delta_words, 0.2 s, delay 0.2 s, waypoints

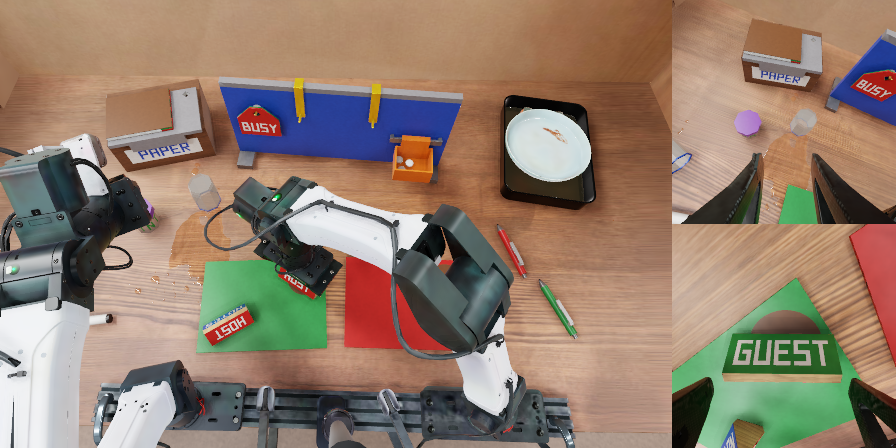R -61 739 276, -1 100 -1, 83 0 -56, 94. L -305 538 319, -14 65 75, 93 -16 32, 34. Camera 799, 1 89 45, 100 -1 0

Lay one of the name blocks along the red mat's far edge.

R right 2 down 6 tipright 1 open 1 L down 1 tipaway 0 open 1
